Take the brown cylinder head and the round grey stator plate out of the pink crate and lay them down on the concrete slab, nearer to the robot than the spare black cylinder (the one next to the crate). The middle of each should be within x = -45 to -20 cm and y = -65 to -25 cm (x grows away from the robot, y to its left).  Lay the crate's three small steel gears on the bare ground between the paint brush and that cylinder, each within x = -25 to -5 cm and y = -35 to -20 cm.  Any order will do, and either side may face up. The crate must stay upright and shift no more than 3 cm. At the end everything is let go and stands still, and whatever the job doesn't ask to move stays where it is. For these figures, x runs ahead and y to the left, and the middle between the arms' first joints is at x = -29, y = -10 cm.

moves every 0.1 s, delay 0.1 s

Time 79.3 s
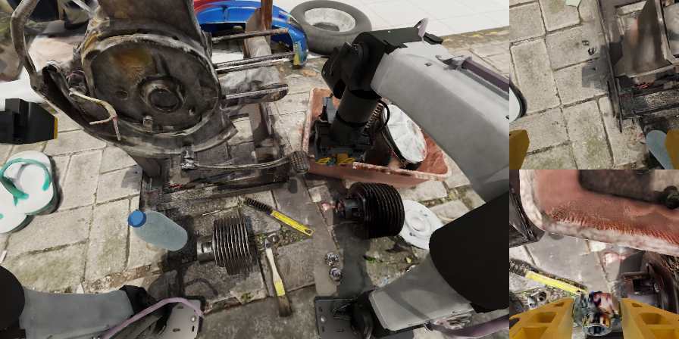C559 R548599311503600496600497499030 L405563307502588548600499498094

R526493418503474492490
R520505423503473492490
R515517426503472492490
R504534435501473492490
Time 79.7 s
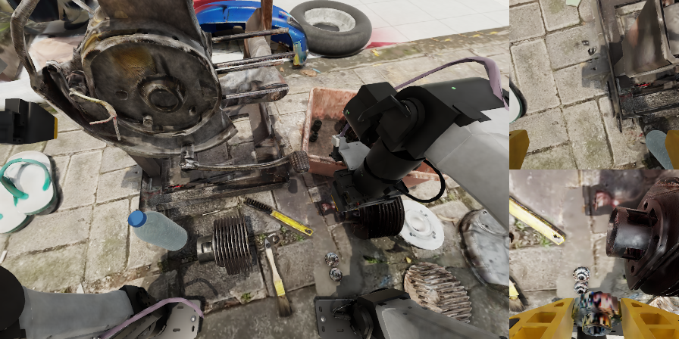C559 R552599285506600499597495523030 L405563307502588548600499498094

R496544445501474493490
R487550458499480494490
R483552465497485495490
R479550475496492496490
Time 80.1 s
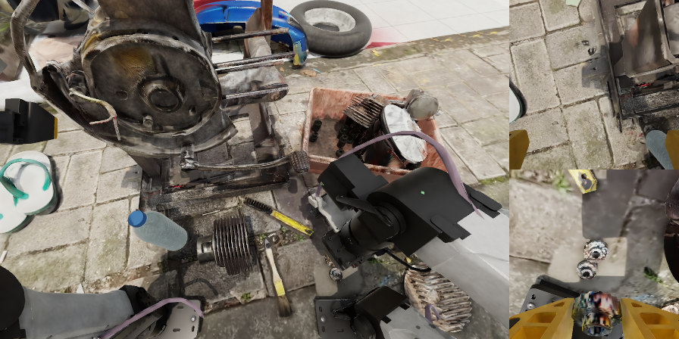C559 R547614267508600500585493552030 L405563307502588548600499498094

R478548478495497496490
R483543482495500497490
R489538484496502498490
R498529489498503498490
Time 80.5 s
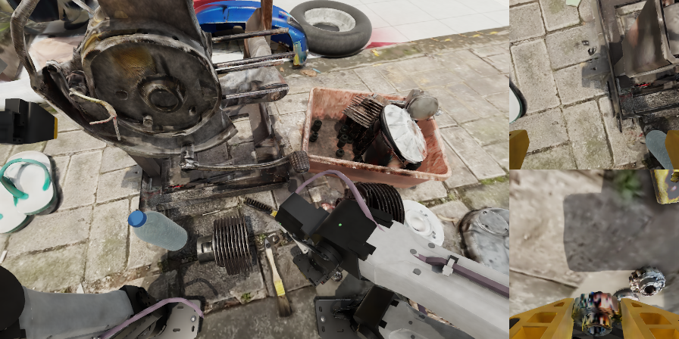C559 R537630261511599495580494560030 L405563307502588548600499498094

R503523492499502498490
R507515495
R508511496
R508506497
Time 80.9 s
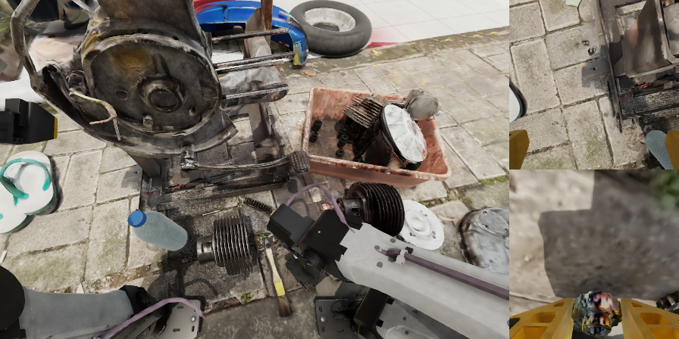C559 R535637260511599493581496558030 L405563307502588548600499498094

R508504497
R508502498501500498514
R508501498501500498511
R508500498502500498509
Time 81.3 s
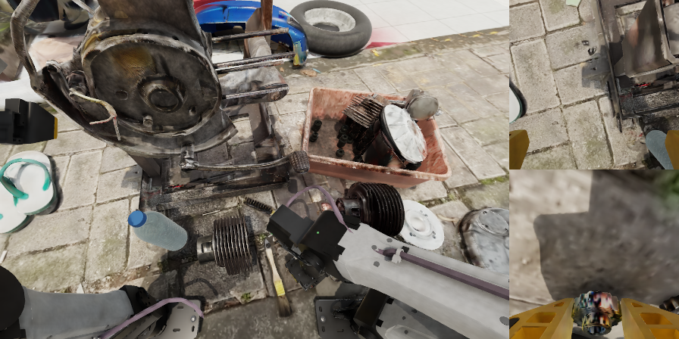C559 R535638260511599492581496558035 L405563307502588548600499498094

R508500499
R507500499
R507501500
R507500500
R507500499
R506500499
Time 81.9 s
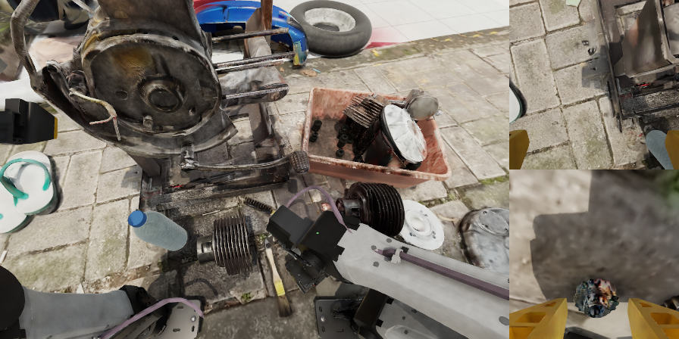C559 R535638259511599492581496558040 L405563307502588548600499498094

R505501500
R504501501
R503500501
R502500502
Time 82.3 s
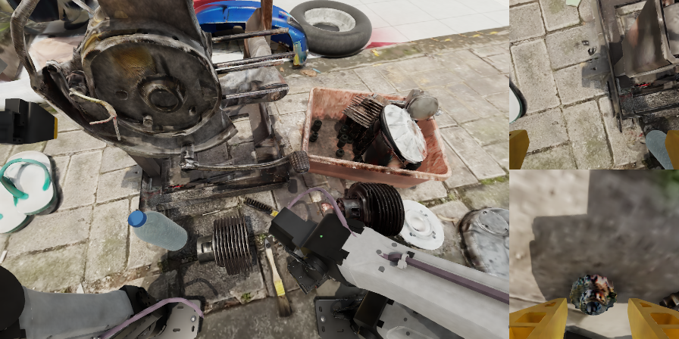C559 R536638259511599493581495558040 L405563307502588548600499498094

hold
hold
hold
hold
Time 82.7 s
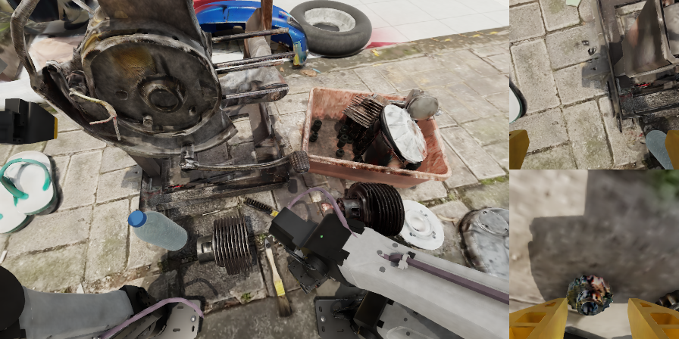C559 R537638259512599494581494558040 L405563307502588548600499498094

R500497500
R500494500
R501485502
R501477505502501502500
R504465512506503504514
R508456518509504505514
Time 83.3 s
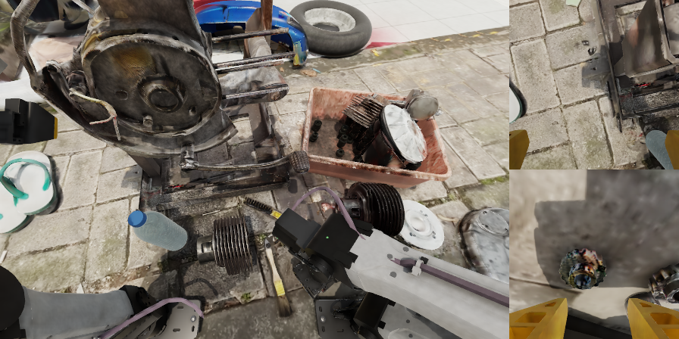C559 R540634257514599492582493557044 L405563307502588548600499498094

R513456520510504505523
R515458520510503505517
R512468517508502504508
R508475515507500503500
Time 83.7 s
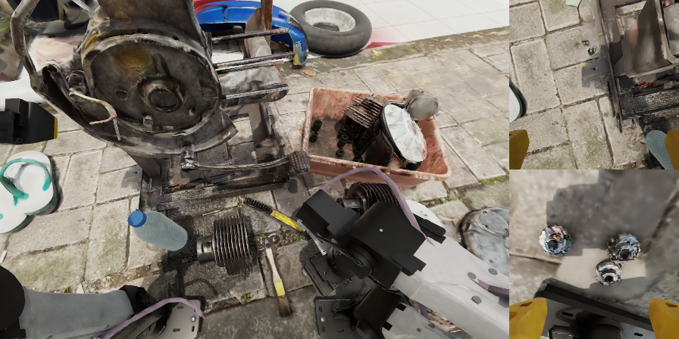C559 R546622260510599498586492550069 L405563307502588548600499498094

R503484511505498502500
R500488508503498501500
R498491507503498501500
R497491507502499502500
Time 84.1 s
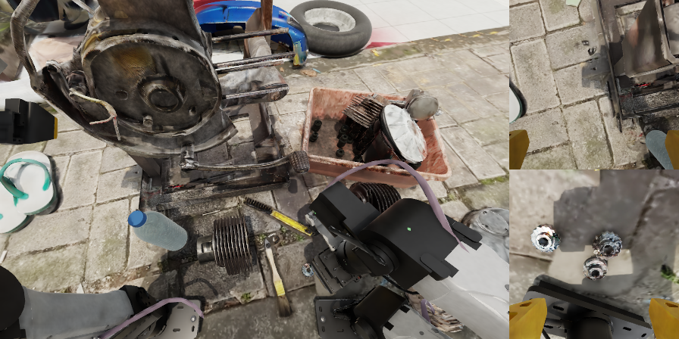C559 R548619262510600501586491550069 L405563307502588548600499498094

R497492507
R497492507502499502500
R497494505
R498497503
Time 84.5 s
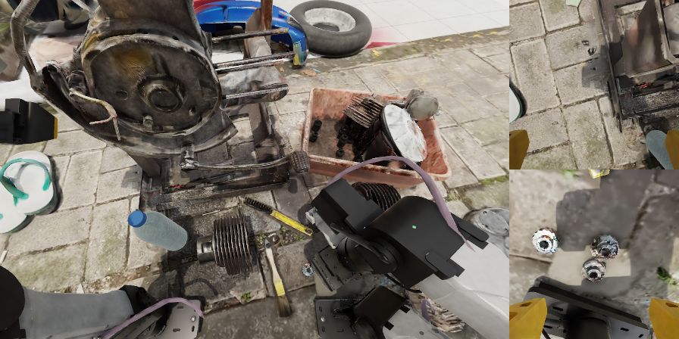C559 R548617263509600503586491550069 L405563307502588548600499498094

R499499501
hold
hold
hold
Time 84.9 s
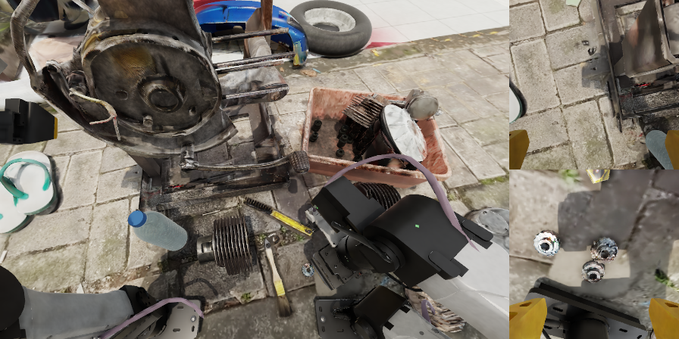C559 R547617264508600504586491551069 L405563307502588548600499498094

hold
hold
hold
hold
